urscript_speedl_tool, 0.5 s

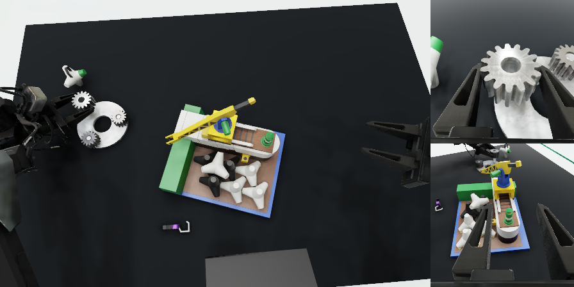R 256 407 139, -92 11 37, 37 -2 93, 39. L -345 620 309, 72 26 64, 66 0 -75, 50. Camera 677, 0 95 30, 100 0 0

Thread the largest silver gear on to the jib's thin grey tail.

speedl(in_tool([0.000, 0.000, 0.000, 0.00, 0.00, 0.00]), a=5) # right
rq_move(148) # right
speedl(in_tool([0.178, 0.009, 0.084, 0.17, 0.05, -0.36]), a=5) # left
rq_move(232) # left
